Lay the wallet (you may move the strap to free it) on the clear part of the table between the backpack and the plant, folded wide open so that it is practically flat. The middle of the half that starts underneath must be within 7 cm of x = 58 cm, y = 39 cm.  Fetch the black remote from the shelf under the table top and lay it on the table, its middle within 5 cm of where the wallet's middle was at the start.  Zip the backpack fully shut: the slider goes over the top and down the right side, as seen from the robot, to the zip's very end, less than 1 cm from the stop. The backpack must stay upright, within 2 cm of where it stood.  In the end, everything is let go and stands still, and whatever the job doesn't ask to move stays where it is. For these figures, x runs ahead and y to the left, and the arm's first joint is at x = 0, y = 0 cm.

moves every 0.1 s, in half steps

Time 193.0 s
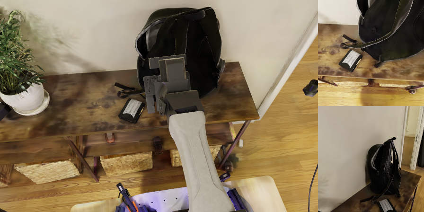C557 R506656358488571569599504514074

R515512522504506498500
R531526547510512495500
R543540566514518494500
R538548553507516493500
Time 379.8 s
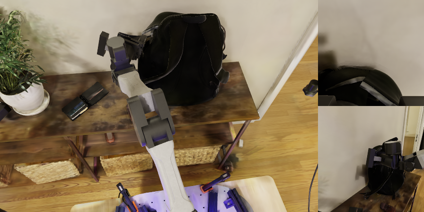C557 R484667440520513597534406506024

R502498504
R509496502
R509494502
R509494502
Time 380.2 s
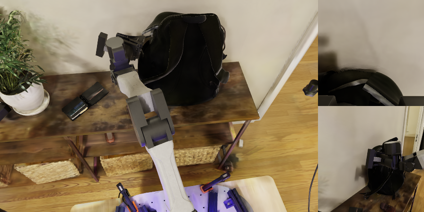C557 R483668440519514597534406507024

R509492502
R509492502
R507492501
R504492501
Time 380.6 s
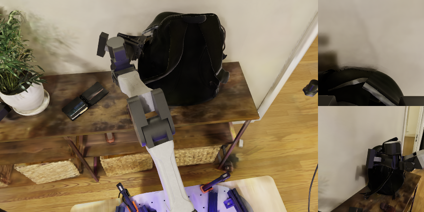C557 R484668441519514597534406507024

R501492501
R499492501
R499492501
R497492500
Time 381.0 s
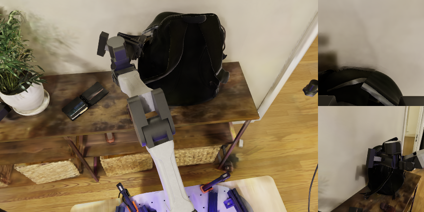C557 R484667441520514597534406507024

R497496500
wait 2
R502496504500500500496
R505494507
R508494510500500500493
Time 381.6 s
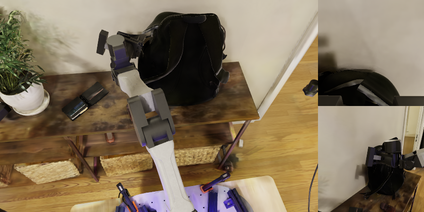C557 R484666441519513597534406506018

R509500511
R509510508
R509516505494500497500
R503520503494500497500
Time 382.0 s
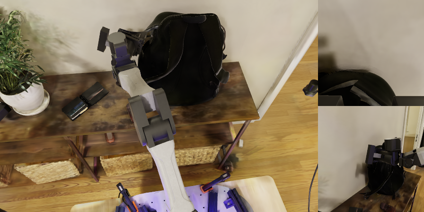C557 R485663442520512597535406504017

R501518501494500497500
R500516503
R501514501
R501512501
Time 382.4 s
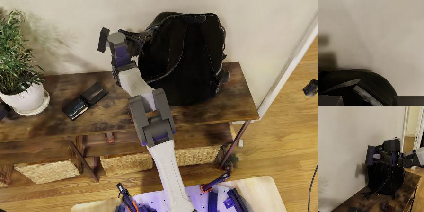C557 R485665442520513597534406506017

R501510501
R501506501
hold
hold
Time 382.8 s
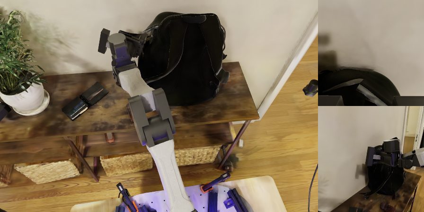C557 R485666443521514597534406507017

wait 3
R500494500
R500492500504500501500
R501492499504500501482
R501492499504500501482
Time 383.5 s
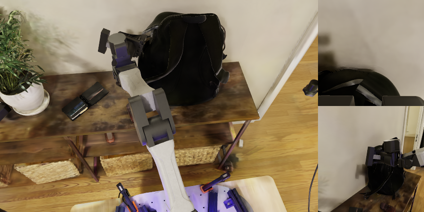C557 R485666443520514597534406506004

R501492499504500501494
R501494499
R504496498
R504496498
R504496498
R503496497
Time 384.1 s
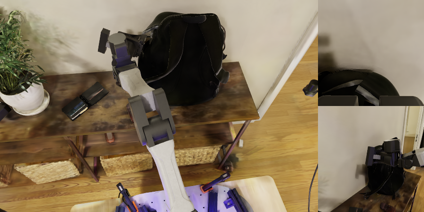C557 R485666443520514597534406506002

R503496497
R501496499
R501496499
hold
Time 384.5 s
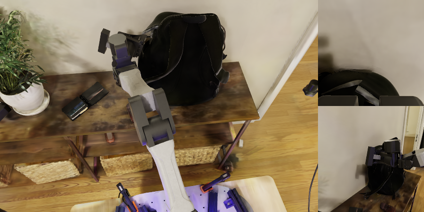C557 R485666443520512597535406505002

hold
R501496499
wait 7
R503494500495504514498
R506492500493508529498
R506488500491510543498
R508484500490512550498
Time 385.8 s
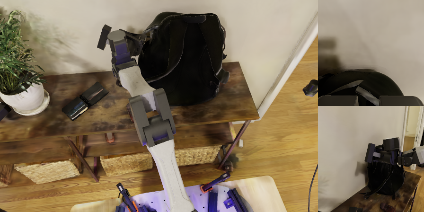C557 R485665443520516597543410506002

R510482498499516552498
R511482497507518552498
R514480496515522549498
R515478495518526549498
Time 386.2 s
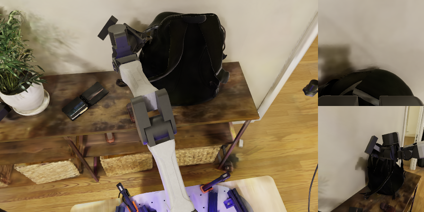C557 R486664443521521595563423503002

R518472495518528551498
R519470493518530551498
R522468493518530551498
R524464492517530550498
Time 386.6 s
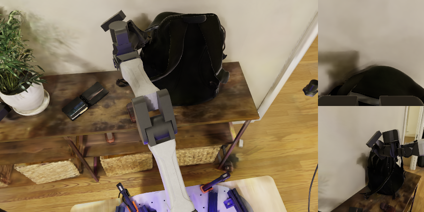C557 R488663443525520595581443490002

R527460494515528549498
R528456493515528549498
R529452494514524545498
R531450496513522539498
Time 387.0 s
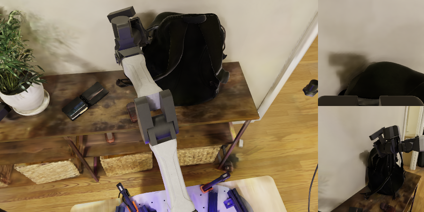C557 R490662443528523593591463482002

R531446496510520533498
R532442497510518531498
R530448497508516521498
R521458497508512512498
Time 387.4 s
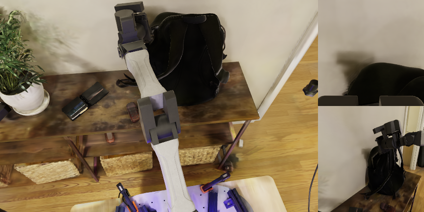C557 R493658443530525592594477475002

R514470496506510505498
R511474497504508501498
R512474495504508501498
R511474497504508501498
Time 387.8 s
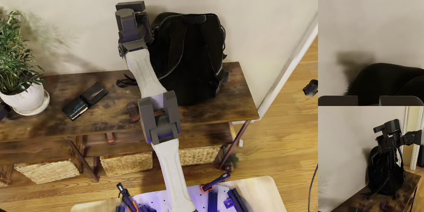C557 R493658443530525592594478475002

R511474497504506501498
R510476498506506500498
R508482500506504500498
R506486500
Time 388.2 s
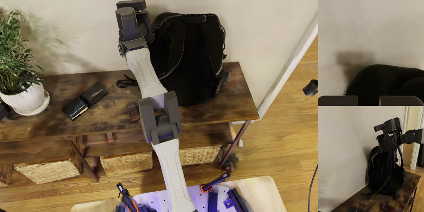C557 R494656442532525591594479473002

R506486500
R503486500
R503486500
R503488500
R503490500
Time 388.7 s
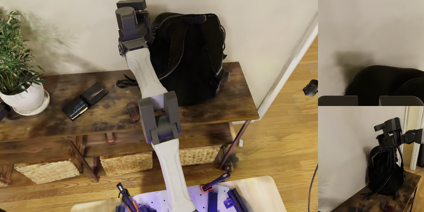C557 R494656443533524591594479472002

R501492499
R500494500
R500494500
R499496499
R499496499
hold
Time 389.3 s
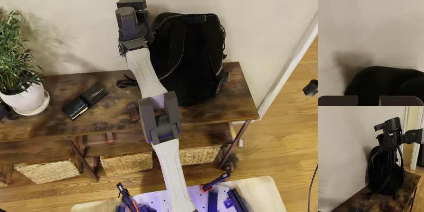C557 R495655443534523591593479471002

hold
hold
hold
hold
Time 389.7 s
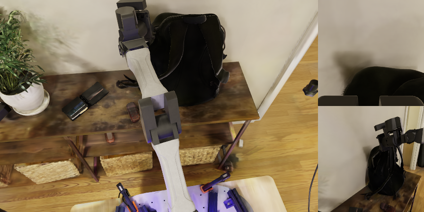C557 R495655442534523591593478471002

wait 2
R503494503499500504498
R509488502499500507498
R513480504501500511498
R514480505502498513498
R512482505499496513498
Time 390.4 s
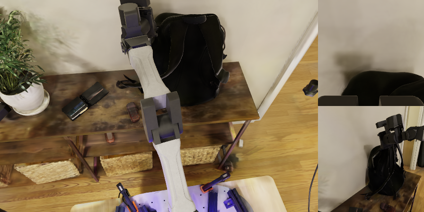C557 R497652443534523591593481470002

R510484507499494513498
R512482508501494514498
R508484510501492517498
R506488508500490518498
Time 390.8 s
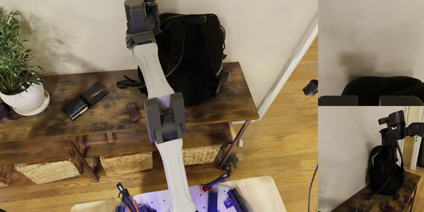C557 R501648443533523592594485470002

R506486508501490520498
R505488510501490520498
R503490508501488520498
R506490508501488520498
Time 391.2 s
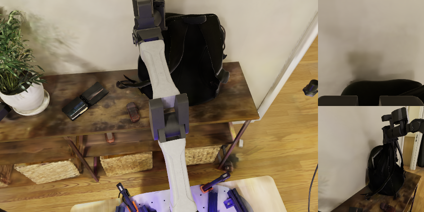C557 R505645444530524593596492472002

R506490508501488520498
R506492508501488520498
R508490510502488518498
R502496507502490515498
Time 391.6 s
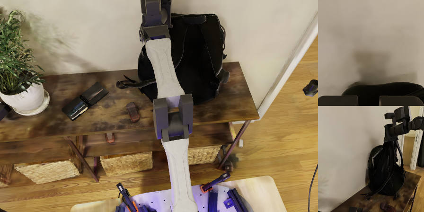C557 R508643445526524594597497474002

R500498508501492514498
R500500506501492514498
R500500506501492514498
R502500507502494515498
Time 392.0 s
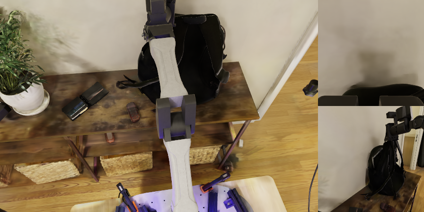C557 R510642445524524594597500475002

R503500508502494515498
R506500508502494515498
R502500507502494513498
R497502506501494511498
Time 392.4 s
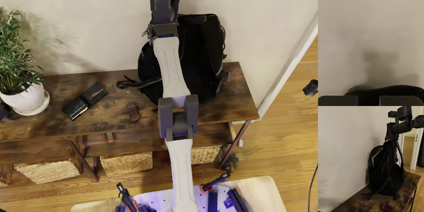C557 R512641446522524595597505476002

R495504506500496508498
R493506505499496507498
R492506506499496507498
R493504505499496507498
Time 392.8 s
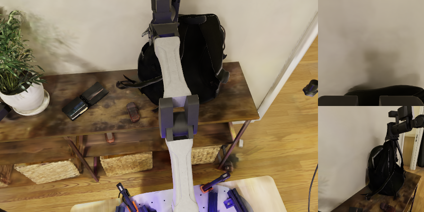C557 R513641445522525594597505476002

R492506506500496506498
R489508509502496504498
R485510511
R488508511
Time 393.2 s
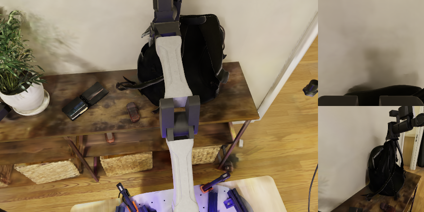C557 R514641445522525594597507476002

R488508511
R489508509
R489508509
R490508508
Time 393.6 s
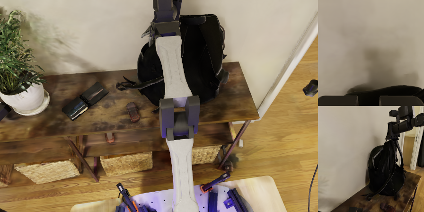C557 R514641445522525594597507476002

R493508507
R495508506
R495508506
R495508506
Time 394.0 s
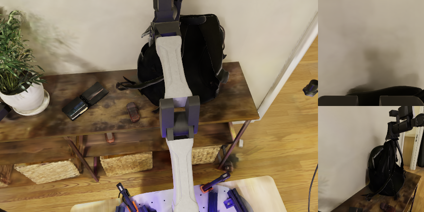C557 R514640446522525594597507476002

R495508506
R495508503
R497508500
R499510499
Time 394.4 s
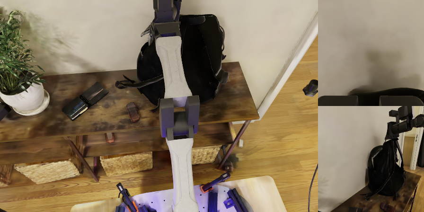C557 R513640446521523595597508477002

R499510499
R499510499
R499510499
R501506499500502500514
R506504500500504500507
R505500497500504500506
R510496492497506497494
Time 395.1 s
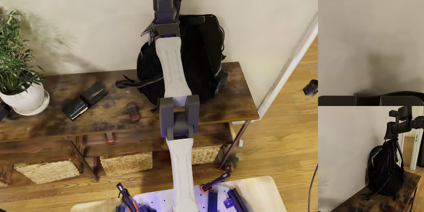C557 R513639448520520596597510478005

R509502490494506497505
R511506488493506496500
R509508487493506496500
R509510487490506496500
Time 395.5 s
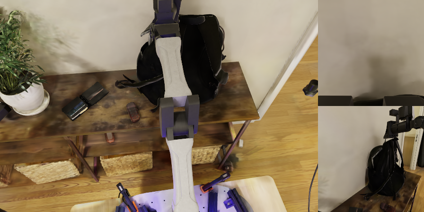C557 R513638449520517596597512478007

R509514487488506495500
R511516485487506496500
R511520485486504495500
R511528485486504495500
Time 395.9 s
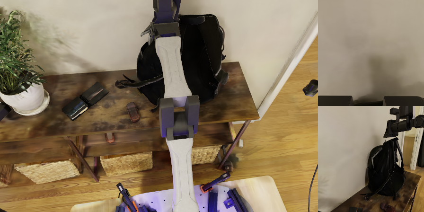C557 R512637448520517596597512478007

R509528487486504495500
R509522490490504496500
R507516493491502498500
R504510496494502497500
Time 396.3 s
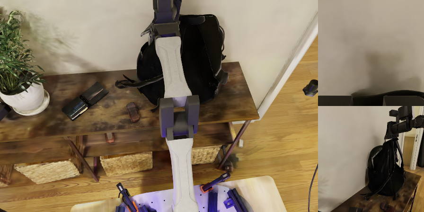C557 R513640447522522595596510476007

R503504497
R501496499
R500492500
R499492501
R499492501
R499490501
R499492501
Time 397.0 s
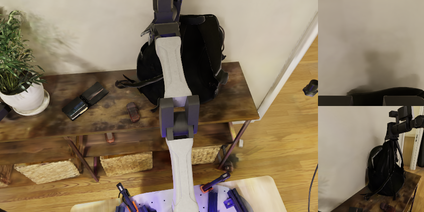C557 R514641447523523595596508475007

R499492501
R499492501
R499492501
R499492501
R499492501
R499494501
R500496503
hold
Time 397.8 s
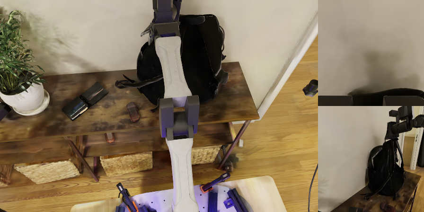C557 R514640447522523595596509475007

hold
R499508501
R501514501
R501514501
R499512499495498488509
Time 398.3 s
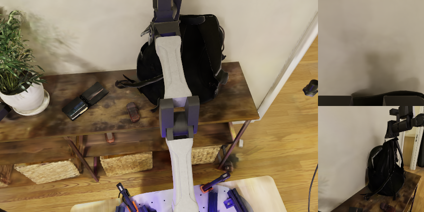C557 R514638447522521595596509475007

R496510496492496474509
R494508495489494461514
R491504495489494455507
R491506495489490455507
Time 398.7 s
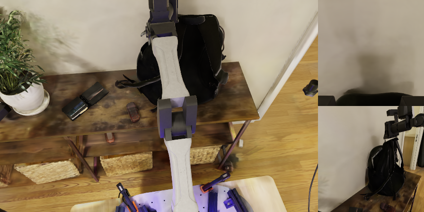C557 R511638446522521595597492479025

R494506497488486457500
R496510499488482457500
R496506499486478458500
R490510499485474460500
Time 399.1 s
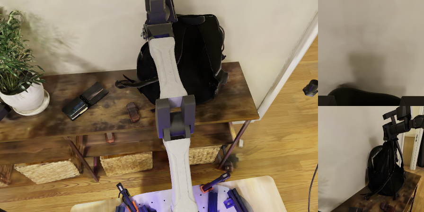C557 R511640446521523595595471486025

R487506499484470461500
R490512496483472466500
R494516495481476470500
R497516495486482479500
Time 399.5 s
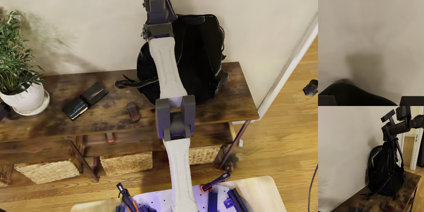C557 R509640446515525596590456498025

R498514496489488488500
R498512496491490495500
R500512494493492496500
R500512494491494498500
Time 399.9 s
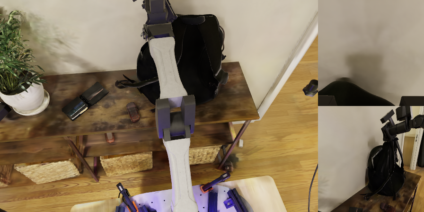C557 R509640446513525596588452501025

R500512494493496499500
R500502494494496500500
R501498496
R500496497
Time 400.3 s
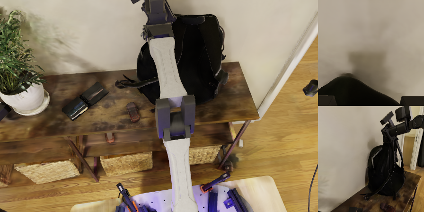C557 R508643446510529595588452505025

R501492499
R504492501
R504500501
R504500501
R504500501
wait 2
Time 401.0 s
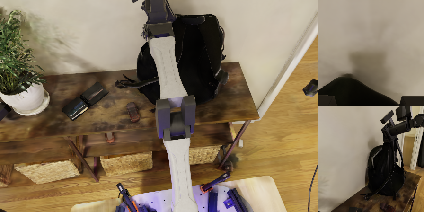C557 R508642445510529595588452505025

hold
hold
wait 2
R500500503500498500494
R503500505500494500494
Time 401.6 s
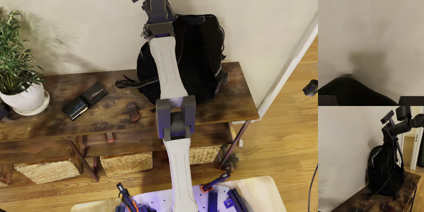C557 R508641445510529595588452505019

R505502507500492500494
R505510507499490499500
R502514507499492499500
R496514504499492499500
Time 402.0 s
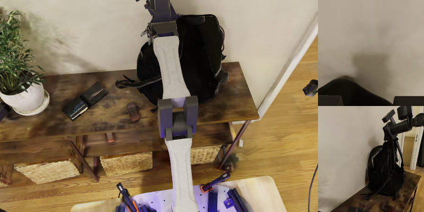C557 R510640446507528596588452507018

R492512503499494499500
R492508503
R495498503
R496498502
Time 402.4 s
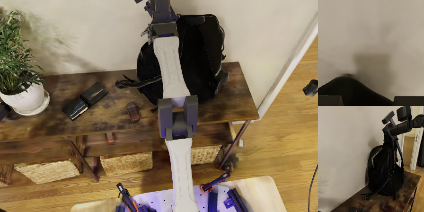C557 R509642446506530595587452510018

R496496502
R497496500
R499488499
R499488499
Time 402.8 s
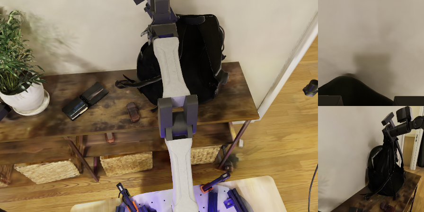C557 R509644447505530595587452510018

R500486497
R500482497
R500484497
R500484497
R500484497
R500484497
R500484497
R500484497
R500486497
R500486497
R501486499
R501488499
